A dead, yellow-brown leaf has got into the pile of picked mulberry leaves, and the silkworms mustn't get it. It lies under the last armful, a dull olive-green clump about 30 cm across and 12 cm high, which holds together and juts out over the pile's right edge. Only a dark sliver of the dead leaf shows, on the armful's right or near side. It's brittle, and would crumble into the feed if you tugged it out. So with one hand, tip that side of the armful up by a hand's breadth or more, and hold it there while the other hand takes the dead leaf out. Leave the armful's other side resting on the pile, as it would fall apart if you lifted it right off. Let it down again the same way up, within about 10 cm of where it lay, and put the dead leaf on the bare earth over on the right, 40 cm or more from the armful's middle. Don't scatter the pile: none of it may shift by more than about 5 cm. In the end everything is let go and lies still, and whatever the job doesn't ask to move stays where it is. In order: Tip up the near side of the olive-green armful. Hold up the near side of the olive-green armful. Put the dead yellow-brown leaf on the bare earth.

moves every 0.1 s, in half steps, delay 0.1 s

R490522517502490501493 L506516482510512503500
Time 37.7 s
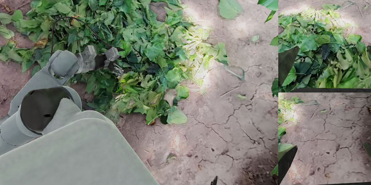C576 R593705210547563562581498441102e482648114 L491703343577556531536502407101e380664247

R480542535503478500493 L511532461518522506500
R473556540503474502486 L511542448517526507494
R473560540503474502489 L511540451516524505494e467452515
R479550532502478501493 L508532462512518504500e469458519
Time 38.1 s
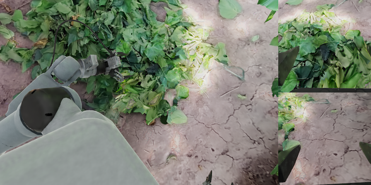C576 R589713217538562569588499453091e489649112 L493708337580554527522516404099e377659246

R478550533502478501489 L507536460512518507500
R474554538504476501490 L510534460517522507500
R478548533503478502493 L510530463514518505500
R479550532500478503489 L509530464514518505494
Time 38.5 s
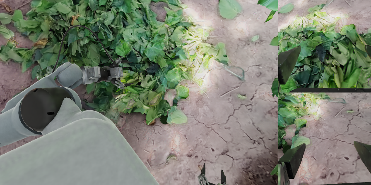C576 R585722224526560576595500468078e499652111 L495714330581554522508527404096e373653249

R477552538503476500490 L510534460516522505494
R478548533503478502493 L509530464512518504500
R478552531503478502489 L507532463511518505500
R478554536503476500490 L510532460516522505500
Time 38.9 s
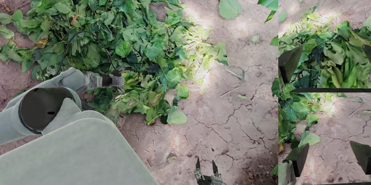C576 R580731231513558580599501484067e509657112 L497720323582555517494538408091e372651251

R478550531502480501493 L509530464514518505500
R480548535502478501489 L509532464514518505494
R477554538502474501490 L512530459516522505494
R482548531502478501493 L509528464512518504495
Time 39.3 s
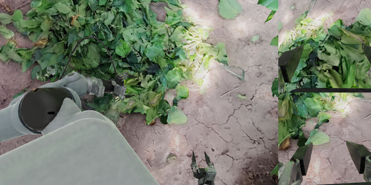C576 R575741239499557582600501500054e519664116 L499725316582556512479548415088e371651254

R482548531502480501489 L510528465512518504500
R476554537503476500490 L513532462518522506500
R480548535504478501493 L510528465515518503500
R480548535503478502489 L512526464513518502494
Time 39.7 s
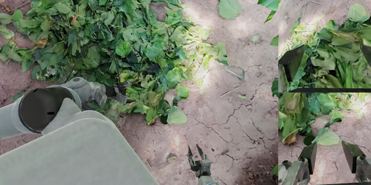C576 R571750246485555582599501517041e527672124 L502731309581558507466557425085e371652257

R480554537502476501490 L511532461516522505494
R480548535502480501493 L510528465514518505500
R480548535502480501489 L510528465514518505500
R476554537503476500490 L511530461516522505500
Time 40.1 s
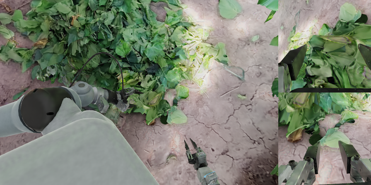C576 R567760253472553580595501532030e534680134 L503737302580560503455563437079e371653260

R481546536504480501493 L510526465513518502500
R481548533502480501489 L509528464515518503494
R478556536502476501490 L511532461516522505494
R480546535503478502493 L512526464512518504500
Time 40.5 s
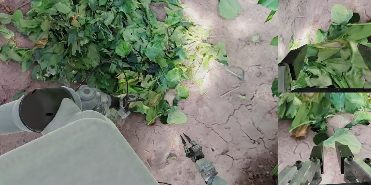C576 R562769260459551576588500547017e540687147 L505742295578563499445568452076e372655262

R481550533502478501493 L510526465514518505500
R478556533502476501494 L511530461518522506500
R478546536502480501500 L510528465515518503500
R480550530499488502496 L510528465513518502494
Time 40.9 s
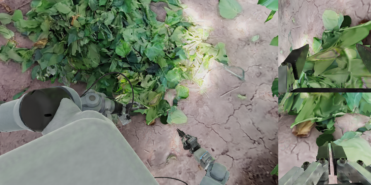C576 R557778268447549569579499561004e545692164 L508748288575566496436571469074e373658266

R476558529499492502500 L510532463516520505494
R472550529499494502500 L509528467514518505495
R475544524 L512534467515522506500
R482542521 L512546467522526507500
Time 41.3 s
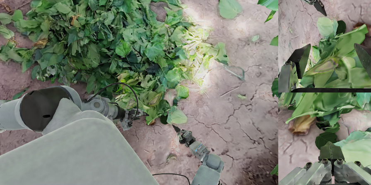C576 R553788274443549566575499566000e547694177 L510754282572569493431571486068e375662268

R485528514 L512552469522528507500
R494512505 L511556475522528507500
L506534492514518505500
Re512494497 L502532494509514504500
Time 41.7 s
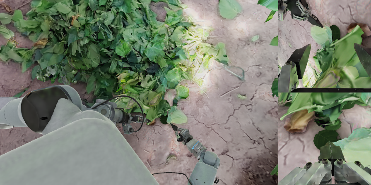C576 R551792276443549566575500566000e548695183 L512763277568573491428568510068e379668273

Re512494497 L504534498512516504500
R501502496 L502536497514516505500
L502526497510512503500
L502522497506510502500
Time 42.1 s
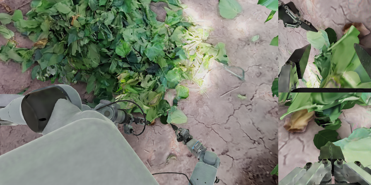C576 R551792276443549566575500566000e549694183 L513769276565575491428565523068e382672276

L501520498506510502500
L502516501506508502500
L501514498506506502500
L501514498506506502500
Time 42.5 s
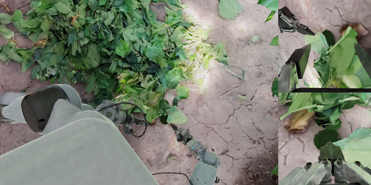C576 R550792276443549566575500566000e549694183 L514772276563577490429563530068e384673278

L501514498506506502500
L502514501506506502500
L500510500
L498506499
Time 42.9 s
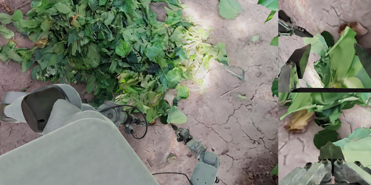C576 R551792276443549566575500566000e549694183 L514774276562578491429561536068e385675279

hold
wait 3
R492506514
R482512529
R472514539
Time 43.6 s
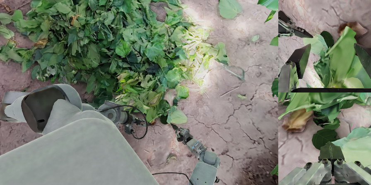C576 R551793278443549566576500565000e549694184 L514775276562578491429561536068e386675279

R472516539
R477514535
R476510532
R478506531
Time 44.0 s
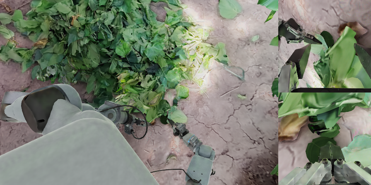C576 R546795285443549566576499566000e548695191 L514775276562578491429561536068e386675279

R478504531
R478502533
R476502532
R480488527506498505500
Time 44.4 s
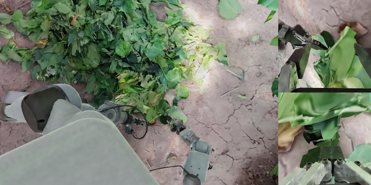C576 R542796291443549566576499565000e547695196 L514775276562578491429561536068e386675279

R482474521510498510500
R490464517512500511500e507496508
R491456516512502511500e507498498
R486454509512498511500
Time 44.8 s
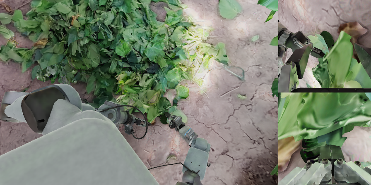C576 R540790296441540570576499565000e547695199 L514775276562578491429561536068e386675279

R487448511513498512500
R489448515513500512500
R490448517513500509500
R493470510508500506500
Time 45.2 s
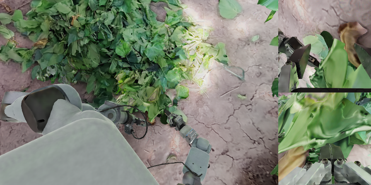C576 R538780298437529572575500566000e547695198 L514775276562578491429561536068e386675279

R498490503
hold
R498498503
R496496505
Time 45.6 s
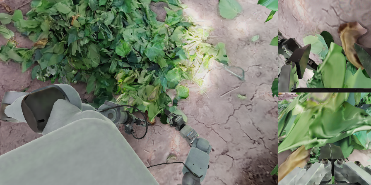C576 R538778298437527573575500566000e546695197 L514775276562578491429561536068e386675279

R496496505
R496496505
R498498503
hold
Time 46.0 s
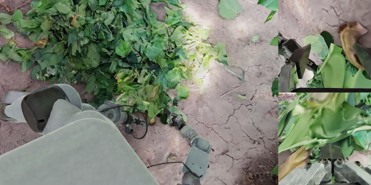C576 R538778299437526573576500566000e546695197 L514775276562578491429561536068e386675280

hold
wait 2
L509514514494502491500
L519528531490502480500
L519540549492500477500
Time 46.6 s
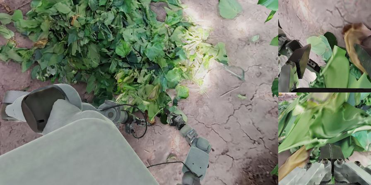C576 R538778299437526573575500566000e546695197 L516776276567574488433566535068e387676281

L525536551495498476500
L534524535495494476500
L542512521494488478500
L547506507494488478500
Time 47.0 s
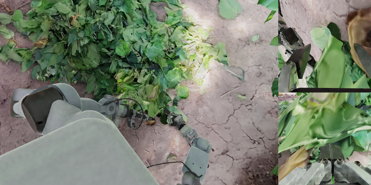C576 R538778299437526573575500566000e546695197 L522781283578560486445578530068e392680283

L547504507495488476500
L533488512492488477500
L521472513490490480500
L506456519490490480500
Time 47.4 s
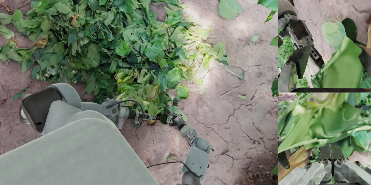C576 R538778299437526573575500566000e546695197 L529780284588546489457588522068e396685279

L501444523488490479500
L494440525484490481500
L492436531483490480500
L492428538481488476500
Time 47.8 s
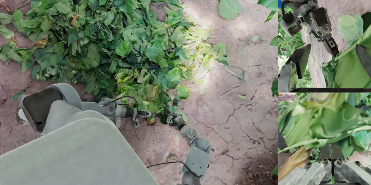C576 R538778299437526573575500566000e546695197 L529769287594532491469594509068e394683278

L488430541478488476500
L487430545477490481500
L486430549477492483500
L490434545481492486500
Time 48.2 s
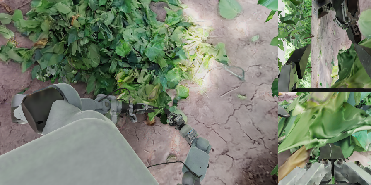C576 R538778299437526573575500566000e546695197 L526756294598517493483598490068e391680279

L492446538484494488500
L497466520490498493500
L501484513
L501492506
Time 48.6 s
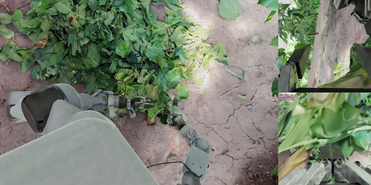C576 R538778299437526573575500566000e546695197 L525749299599510495489597480068e389678280

L501494506
L501494506
L501494506
L500498503
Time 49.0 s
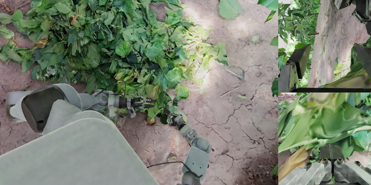C576 R538778299437526573575500566000e546695197 L525748300599510495489597480068e388678280

hold
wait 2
L499504492501500516500
L499506482502500531500
L499496474502500534500
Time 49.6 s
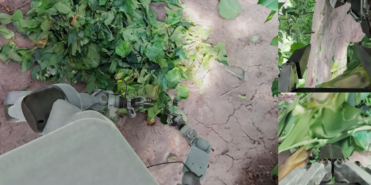C576 R538778299437526573575500566000e546695197 L524750299598519495480596481068e387676280

L501492476502500534500
L501494476502500534506
L502492477502502534506
L503494475502502534507
